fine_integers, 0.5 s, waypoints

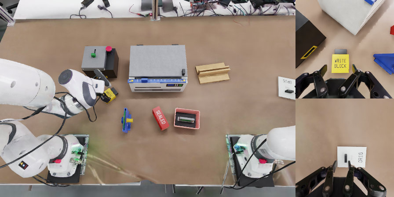R 323 -851 80, 0 1 -100, 97 -25 0, 41. L 316 320 59, 15 -18 -97, -77 -64 0, 85. Camera -14 35 938, 32 2 -95, 0 -100 -2
32255,-85101,7993,-24730,-19230,-80,4127,31596,31989,5872,27432,-12812,3300,8480

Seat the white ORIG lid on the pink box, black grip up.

32604,-85958,7990,-24726,-19244,108,4180,31597,31989,5872,27433,-12818,3282,8477
